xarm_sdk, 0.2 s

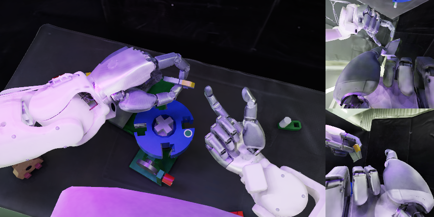R 445 -57 313, 52 47 71, -17 -77 62, 73, tips -55 -51 202, -53 -136 203, -21 -75 99, -2 -79 92, 15 -87 82. L 438 25 340, 24 -84 -49, 90 0 44, 7, tips -40 89 191, -40 104 193, -20 75 102, 0 77 96, 19 83 84. Camera 187 3 796, 38 9 -92, 24 -97 0
right.set_servo_cartesian([444.9, -57.1, 312.7, 41.0, -18.7, 152.0])
right.set_gripper_position(655)
right.move_thumb(-54.8, -51.2, 202.4)
right.move_index(-53.4, -136.1, 203.0)
right.move_middle(-21.0, -75.3, 98.9)
right.move_ring(-2.2, -78.8, 92.5)
right.move_little(14.8, -87.0, 81.6)
left.set_servo_cartesian([437.8, 25.2, 340.3, 138.4, 48.6, 56.1])
left.set_gripper_position(62)
left.move_thumb(-39.8, 89.1, 191.4)
left.move_index(-40.0, 103.5, 192.7)
left.move_middle(-19.7, 74.7, 102.0)
left.move_ring(0.4, 76.6, 95.6)
left.move_little(18.7, 83.1, 84.4)

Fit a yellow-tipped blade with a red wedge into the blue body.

right.set_servo_cartesian([445.1, -56.9, 312.9, 41.0, -18.7, 152.0])
right.set_gripper_position(675)
right.move_index(-52.9, -135.2, 203.1)
right.move_little(14.7, -87.1, 81.6)
left.set_servo_cartesian([431.6, 38.1, 340.5, 141.2, 46.9, 57.1])
left.set_gripper_position(0)
left.move_thumb(-40.0, 88.9, 191.5)
left.move_middle(-19.8, 74.8, 101.9)
left.move_ring(0.3, 76.7, 95.5)
